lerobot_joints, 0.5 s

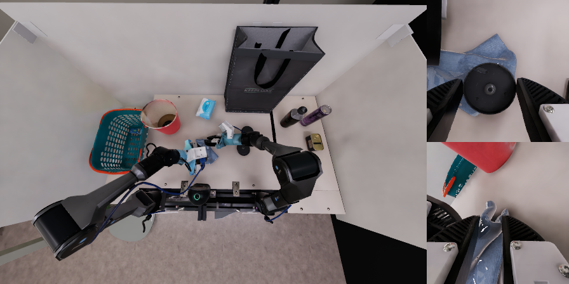R joints 14 113 -49 94 58 -98, 306 8 51, 9 90 -42, 64 -38 -67, 29. L joints -38 83 -44 -26 36 60, 211 43 57, 12 -44 -89, -98 -19 -4, 71. Camera 110 -25 690, 28 0 -96, 1 -100 0
{"right_j1.pos": 13.8, "right_j2.pos": 113.1, "right_j3.pos": -49.1, "right_j4.pos": 93.7, "right_j5.pos": 58.2, "right_j6.pos": -98.1, "right_grip.pos": 31, "left_j1.pos": -38.2, "left_j2.pos": 83.2, "left_j3.pos": -43.9, "left_j4.pos": -26.1, "left_j5.pos": 35.7, "left_j6.pos": 60.1, "left_grip.pos": 76}

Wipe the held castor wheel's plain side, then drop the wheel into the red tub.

{"right_j1.pos": 14.2, "right_j2.pos": 113.4, "right_j3.pos": -48.7, "right_j4.pos": 92.7, "right_j5.pos": 57.7, "right_j6.pos": -98.0, "right_grip.pos": 30, "left_j1.pos": -33.7, "left_j2.pos": 87.5, "left_j3.pos": -48.1, "left_j4.pos": -26.0, "left_j5.pos": 38.7, "left_j6.pos": 64.8, "left_grip.pos": 59}
